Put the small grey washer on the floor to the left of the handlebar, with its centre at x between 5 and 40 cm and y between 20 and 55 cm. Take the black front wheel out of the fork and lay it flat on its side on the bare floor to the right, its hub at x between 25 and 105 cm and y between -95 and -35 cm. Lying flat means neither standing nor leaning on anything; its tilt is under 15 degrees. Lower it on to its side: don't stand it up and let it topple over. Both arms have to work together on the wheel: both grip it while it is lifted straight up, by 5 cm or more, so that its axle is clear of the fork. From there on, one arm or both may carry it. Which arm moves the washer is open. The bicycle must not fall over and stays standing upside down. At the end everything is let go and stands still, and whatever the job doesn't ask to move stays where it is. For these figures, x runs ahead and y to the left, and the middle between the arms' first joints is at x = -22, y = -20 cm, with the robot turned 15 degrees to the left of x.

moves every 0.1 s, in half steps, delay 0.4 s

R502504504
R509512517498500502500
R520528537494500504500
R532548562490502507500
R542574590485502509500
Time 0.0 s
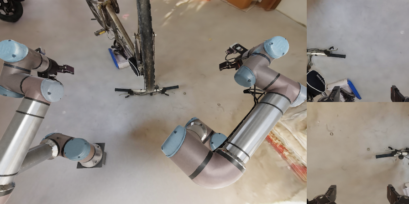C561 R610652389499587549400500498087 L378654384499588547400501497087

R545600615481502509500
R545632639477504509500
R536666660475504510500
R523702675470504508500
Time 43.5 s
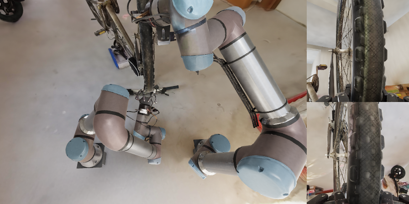C561 R491577383463556574407485466050 L497674377521457588598511482050

R500488498 L500490500
R500488498 L500490500
R502488498 L498490500
R502488498 L498490500
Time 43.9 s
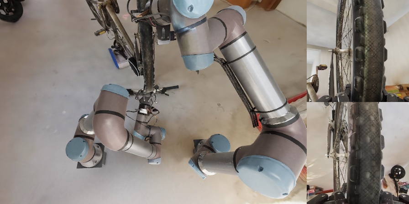C561 R491577383463556574407485466050 L497674377521457588598511482050

R502488498 L498490500
R502488498 L498490500
R502488498 L498490500
R502488498 L498490500
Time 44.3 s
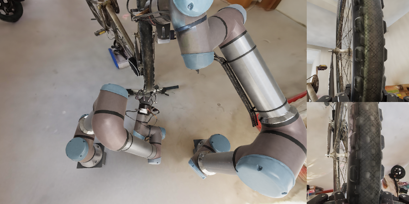C561 R491576384463556574407485466050 L497673377521457588598512482050

R502488498 L498490500
R500486498 L498488500
R500484498 L498486500
R500480498 L498482500
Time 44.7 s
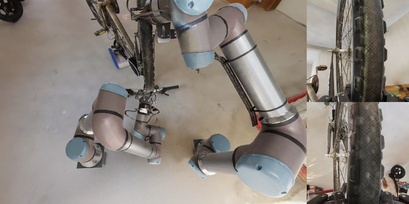C561 R491575384463556575407485466050 L497672377522457588598512482050

R502476498 L498478500
R502468496 L500470500
R502460496 L500462500
R502464496 L500468500
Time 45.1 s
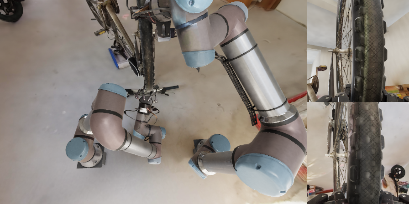C561 R491574384463556574407485466050 L497671377521457588598512482050

R502460496 L500462500
R502458498 L498460500
R502454498 L498456500
R502450498 L498452500
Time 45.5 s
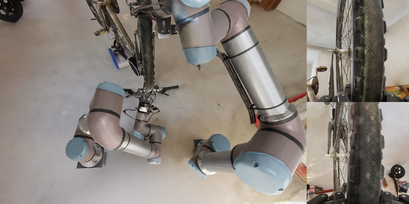C561 R491571384463556574407485466050 L497668377522457588598512482050

R502448496 L498450500
R502448496 L500450500
R502460496 L500462500
R502472496 L500474500
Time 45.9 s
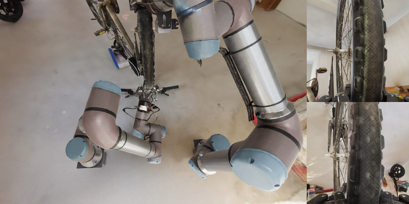C561 R491566384463556574407485466050 L497663377522457588598512482050

R500482496 L498484500
R500488498 L498490500
R500490498 L498494500
R500492498 L498494500
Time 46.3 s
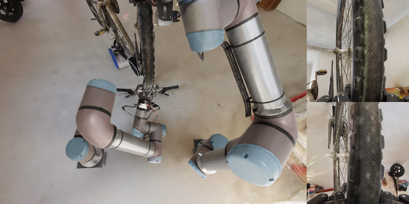C561 R491562384463556574407485466050 L497658377522457588598512482050

R502494496 L500496500
R502494496 L500496500
R502494496
R502494496
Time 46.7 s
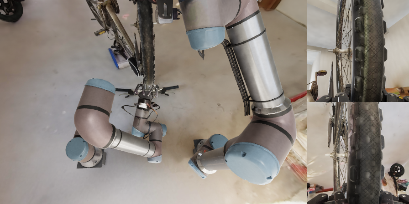C561 R491561384463556574407485466050 L497658377521457588598511482050

R502494496
R502494496
R502494496
R502494496
R502494496
R502488492 L499490490498500500490
R503482486498500500490 L501484480
R503476482 L500478470496500498490
R505474478494500500490 L500474464494500498490
R505472478 L502472460494500498490
R505472476494500500490 L501472458494500498490
R505472476 L501472458494500498490
R503476480 L500478468
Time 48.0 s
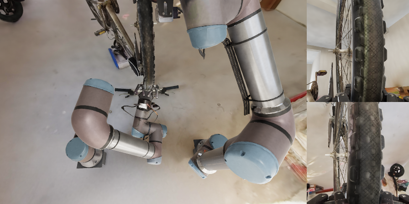C561 R491559382463557574407485466050 L497656374521459588598511482050

R503480480496500500490 L500480466494500498490
R503484480494500500490 L500482464494500498490
R505486480492500500490 L502484460492500498490
R505486478492500500490 L501484456492500498490
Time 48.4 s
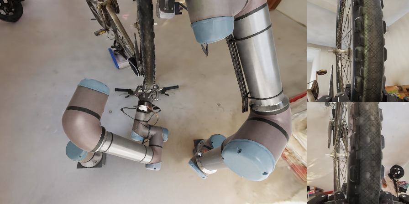C561 R491557380464558572407484466050 L497653369521461590598511481050

R505486478492500500490 L501486454492500498490
R505488478492500500490 L501486454492500498490
R503488478492500500490 L501486454492500498490
R503488480494500500490 L502488462494500498490
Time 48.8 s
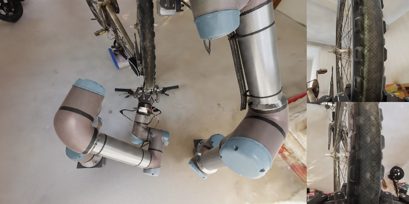C561 R491555378464560571407483467050 L498651365521463591598510481050

R503490480494500500490 L502490462492500498490
R503492480494500500490 L502490462492500498490
R503494480492500500490 L501492458492500498490
R505496478492500500490 L503492456492500498490
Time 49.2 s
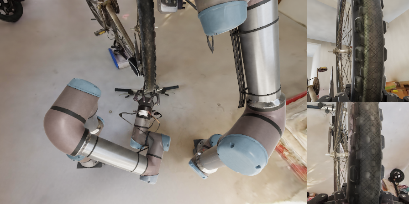C561 R492554376464563569407482468050 L498650359521466592598509481050

R505496478492500500490 L503492454492500498490
R505496478492500500490 L503492452490500499490
R503496478492500500490 L503492452490500499490
R503496480494500500490 L502492460492500498490
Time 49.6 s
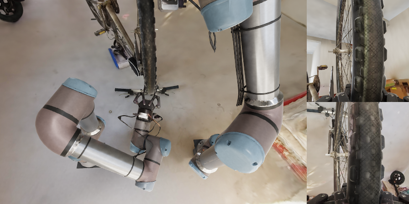C561 R492554374464565567407481468050 L498649355521469593598509480050

R503498480494500500490 L500494460492500498490
R503500480492500500490 L500496460492500498490
R503500480492500500490 L501496458492500498490
R503502480492500500490 L501496454492500498490
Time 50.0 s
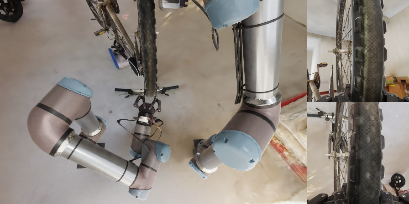C561 R492554372464568564407481469050 L499649349521473594598508480050

R503502478492500500490 L501496454492500498490
R503502478492500502490 L501496452490500499490
R503504478490500501490 L501496452490500499490
R503502482492498500490 L502498460492500498490
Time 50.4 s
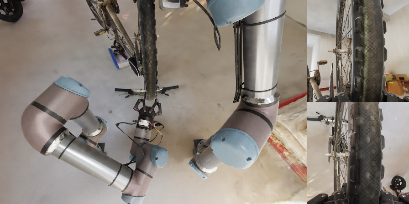C561 R493555370465570562407480470050 L499649344522476595598507479050

R503504482492498500490 L502498460492500498490
R503506482492498500490 L502500460492500498490
R503508480492500500490 L501500458492500498490
R503508480492500500490 L501500454490500499490
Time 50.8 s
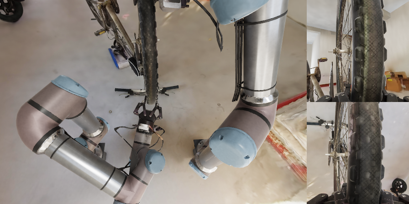C561 R493556368465572559407479471050 L500648338522480595598506479050

R503510480492500500490 L501502454490500499490
R503510478490500501490 L501502452490498499490
R503510478490500501490 L501502452490498499490
R503506482492500500490 L500500462492498500490
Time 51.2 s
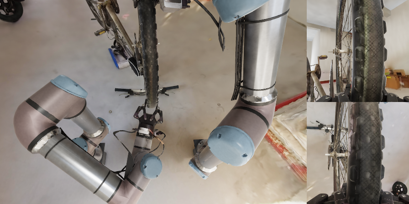C561 R493557367465575557407478471050 L500649333522483596598504479050

R503508482492500500490 L500502462492500498490
R503510484492500500490 L500502460490500499490
R503514482492500500490 L501504458490500499490
R505516482492500500490 L501504454490500499490
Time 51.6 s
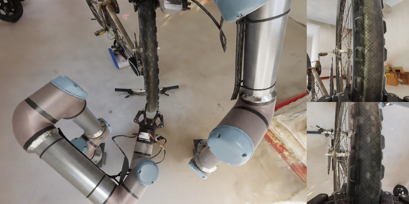C561 R493559365465577553407477472050 L501649327522486597598503479050

R505516480492500500490 L503506454490500499490
R507516478490500501490 L503506452490500501490
R505516478490500501490 L503506452488500499490
R505512482492500500490 L502504462490500501490
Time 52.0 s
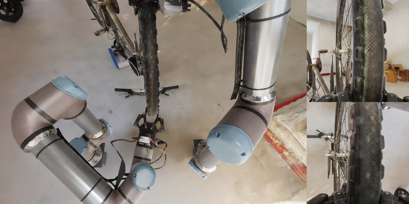C561 R493561363465579550407476473050 L501650323522490597598502478050

R505514482492500500490 L502504462490500501490
R505516482492500502490 L502506460490500499490
R505518482492500500490 L501508458490500499490
R505522480490500501490 L501508454490498499490
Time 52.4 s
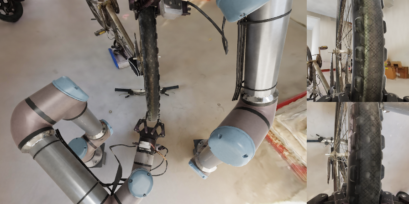C561 R493564361466581547407475474050 L501650317522494597598501478050

R503522480490500501490 L501508454490498499490
R505524480490500501490 L503510452490498499490
R505524480490500501490 L503510452488500499490
R505518482492500500490 L502508462490500501490
